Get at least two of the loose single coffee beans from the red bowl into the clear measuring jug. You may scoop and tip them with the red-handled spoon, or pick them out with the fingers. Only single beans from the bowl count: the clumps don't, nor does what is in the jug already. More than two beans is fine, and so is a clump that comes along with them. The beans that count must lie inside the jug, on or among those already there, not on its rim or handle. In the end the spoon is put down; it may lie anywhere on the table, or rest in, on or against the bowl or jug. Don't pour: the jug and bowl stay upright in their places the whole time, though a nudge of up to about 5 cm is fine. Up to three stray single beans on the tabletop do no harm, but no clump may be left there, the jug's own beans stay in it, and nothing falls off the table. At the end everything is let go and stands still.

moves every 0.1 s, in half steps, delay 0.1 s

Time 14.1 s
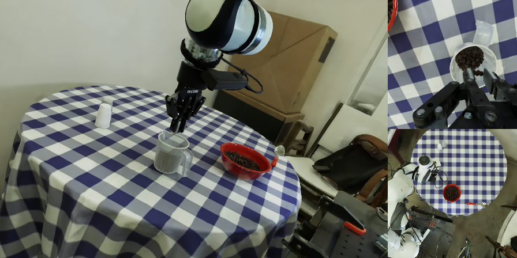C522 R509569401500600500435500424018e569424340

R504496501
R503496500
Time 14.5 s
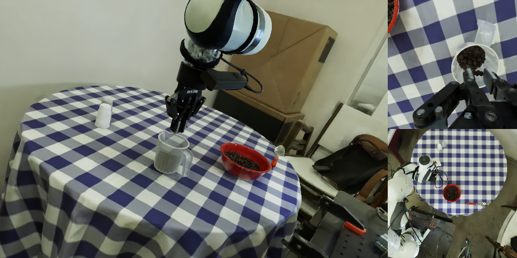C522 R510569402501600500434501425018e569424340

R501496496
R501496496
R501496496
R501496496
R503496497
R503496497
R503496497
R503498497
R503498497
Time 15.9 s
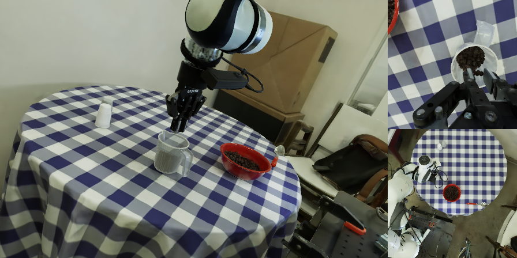C522 R510569401501600500434501425018e569424339

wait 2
R499510502
R499520502
R499538502
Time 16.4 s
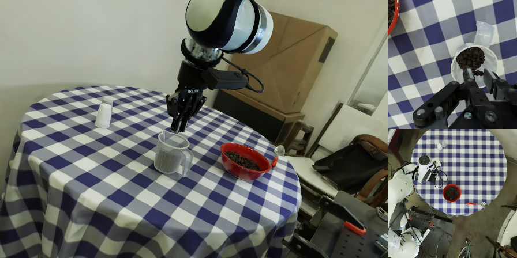C522 R510569401501600500434501425018e569424339

R497552503
R495560506
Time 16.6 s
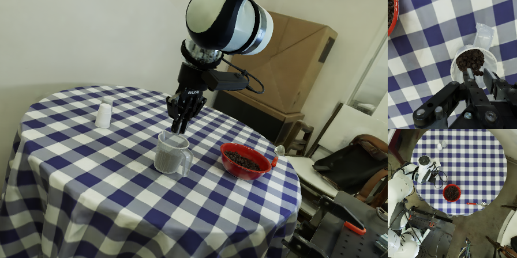C522 R510570400501600500434501424018e569424340

R493560512
R491554514
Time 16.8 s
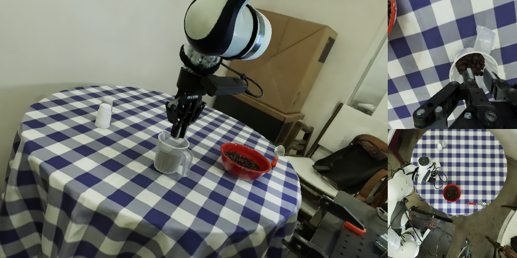C522 R511573399502600500435501424018e567425340

R489546517
R485540518
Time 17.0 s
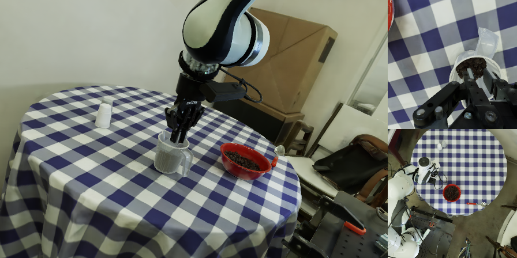C522 R512576399503600500435502424018e566427341

R483536517500502506490
R482536519500502506490
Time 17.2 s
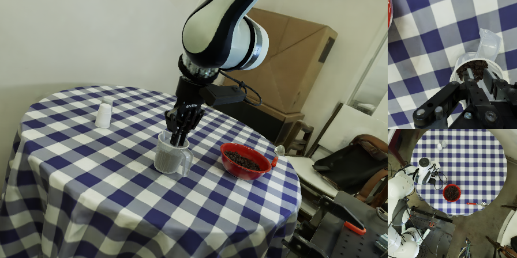C522 R512577399503600500435502424018e566428341

R482536519500502506490
R480534520500502506490
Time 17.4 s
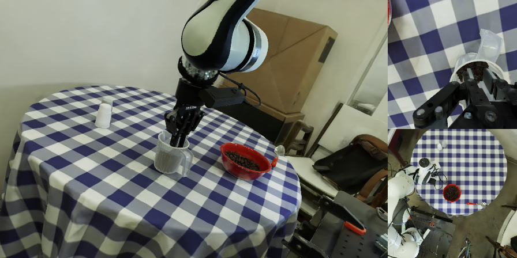C522 R512578399503600500435502424018e565428342

R480530520500502506490
R480526517499502507514
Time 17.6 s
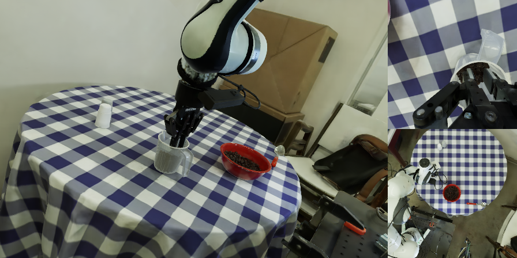C522 R512579399503600500435502424018e565429342

R480522517499502507508
R480520517499502507508
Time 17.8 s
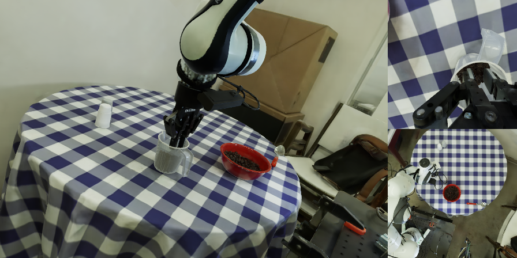C522 R512580399503600500435502424021e564429342

R482520519500500506500
R482520519500500506500
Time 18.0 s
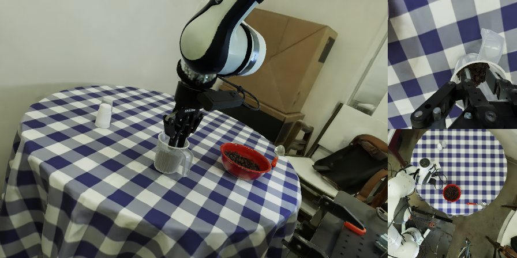C522 R512580399503600500435502424025e564430343

R484520516
R490516512
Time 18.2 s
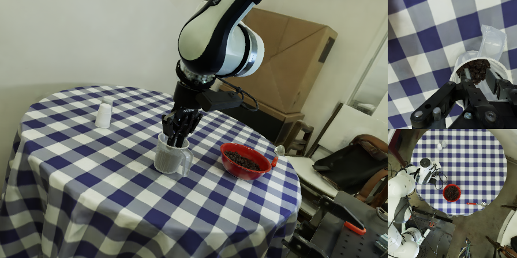C522 R511581400501600500434501425025e564431343

R495508506
hold
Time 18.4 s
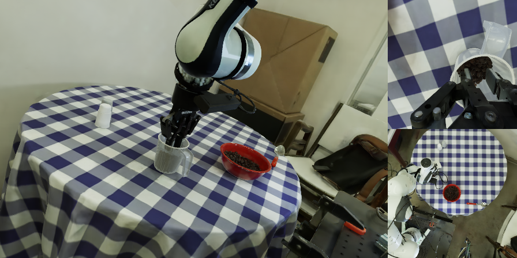C522 R510583401501600500434500424025e563432344

R498496499
R500494497
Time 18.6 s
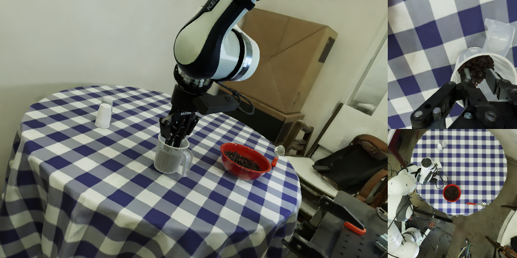C522 R510583402501600500435500424025e563433345

R503494497
R503494497
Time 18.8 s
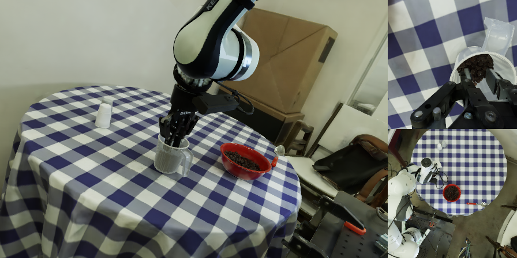C522 R509583402500600500435500424025e563433344

R503496497
R503496497
R503496497
R503496497
R503496497
R503496497
R504496495
R504496495
R505498497
R505498497
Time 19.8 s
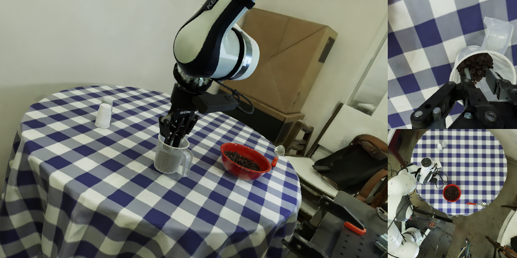C522 R509583402500600500435500424025e563433344

R505498497
R503500497
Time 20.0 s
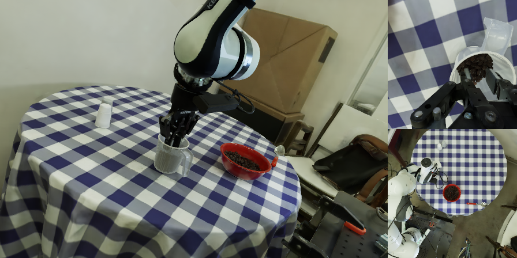C522 R509582402500600500435500424025e563432344

hold
hold
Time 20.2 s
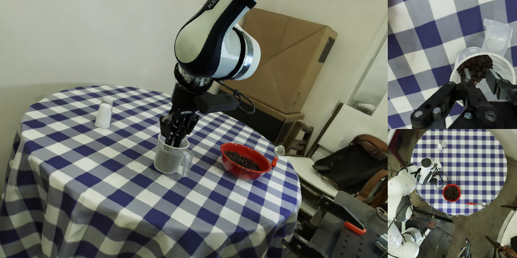C522 R510582401500600500435500424025e563432344

R500484500
R500470500
R501434498
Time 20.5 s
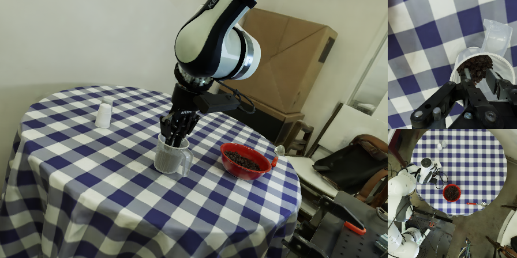C522 R509582401500600500435500424025e563432344

R504404498
R507396498
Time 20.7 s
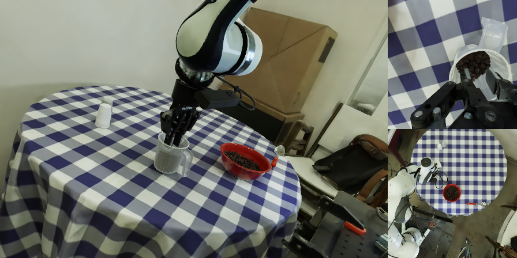C522 R509578402499600500435499424025e565430343

R508402496
R511426496501500496529
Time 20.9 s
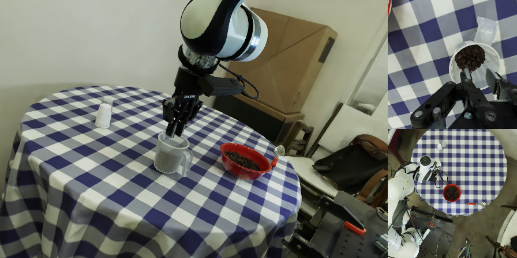C522 R508570402498600500435499424025e568426341

R513450497501502496529
R514474499502502494527
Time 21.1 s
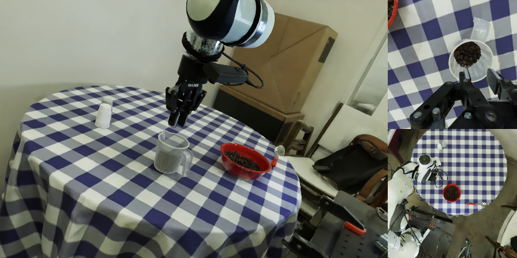C522 R508564401498600499436498424032e571422339

R513490500502504494518
R510500503502504494510
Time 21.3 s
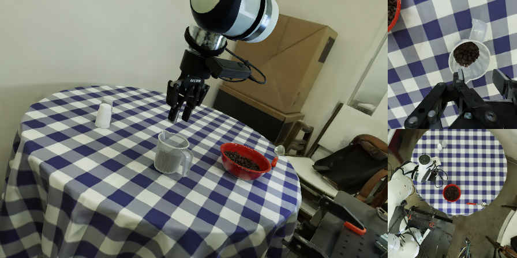C522 R509562401498600499436498423048e572421338

R507502504502504494500
R506502505502504494500
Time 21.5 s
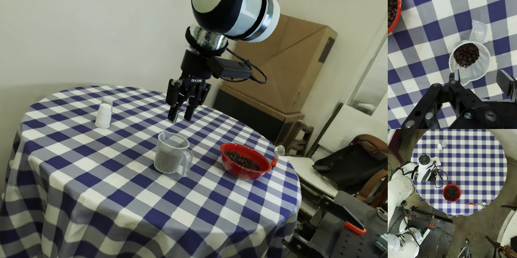C522 R509562401498600499436498423055e573420338

R505500507502504494500
R503500505
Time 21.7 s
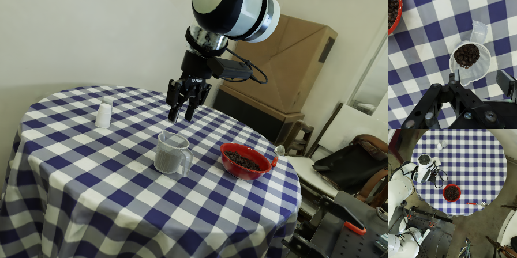C522 R509562401499600499435498424055e573420338

R500500503
R497500503
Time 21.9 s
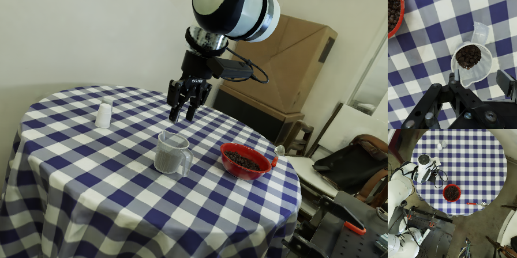C522 R510562401500600500435500424055e573420338

R497500503
R496500505
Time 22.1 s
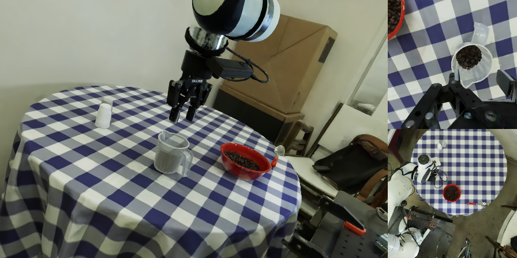C522 R510562401500600500434500425055e572420338

R496500505
R496500505
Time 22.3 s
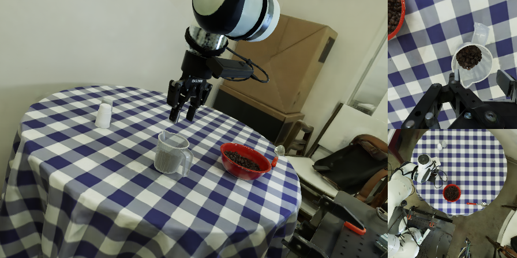C522 R510562401500600500434500425055e572420338

R497502503
R497502503
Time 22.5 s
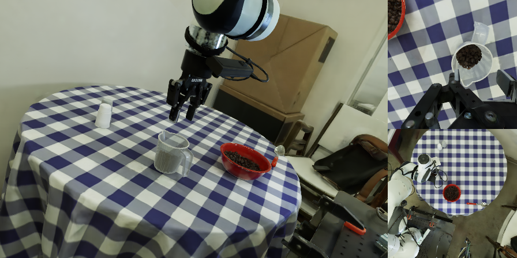C522 R510562401500600500434500425055e572420338

R499504502
R499504502
R499504502
R499504502
R499504502
hold
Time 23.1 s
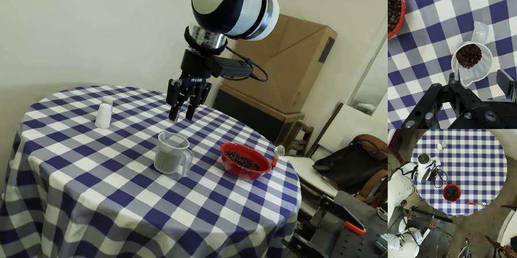C522 R510562401500600500434500425055e572420338

hold
hold
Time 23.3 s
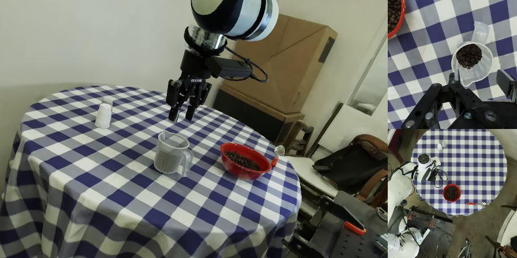C522 R510562401501600500434500425055e572421338

hold
hold
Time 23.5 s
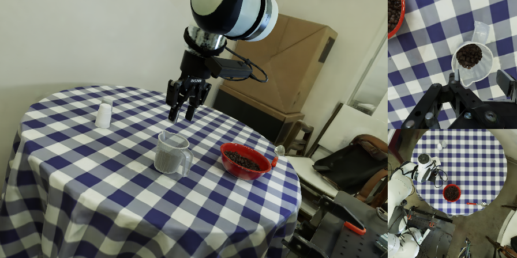C522 R510562401501600500434500425055e572421338

hold
hold
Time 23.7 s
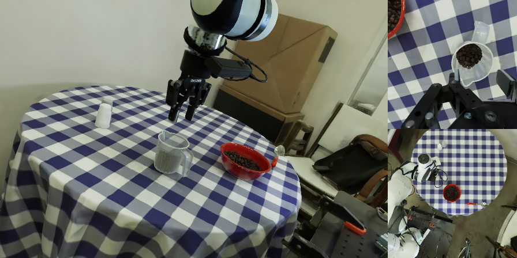C522 R510562401501600500434500425055e572421338

hold
hold
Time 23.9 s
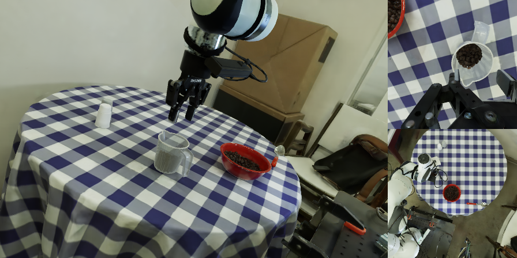C522 R510562401501600500434500425055e572421338

hold
hold
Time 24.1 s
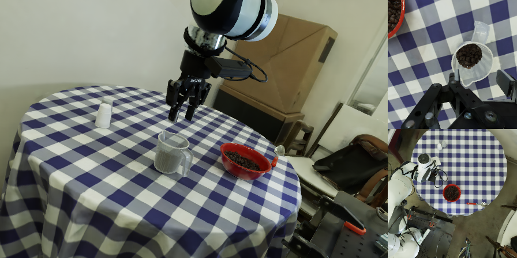C522 R510562401501600500434500425055e572421338

hold
hold
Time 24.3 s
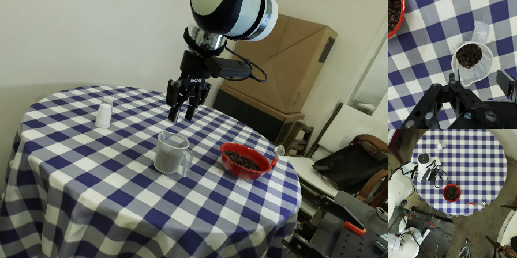C522 R510562401501600500434500425055e572421338

hold
hold
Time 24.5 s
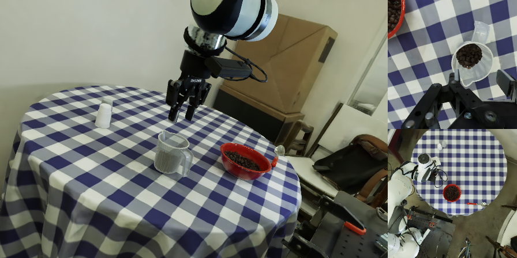C522 R510562401501600500434500425055e572421338

done
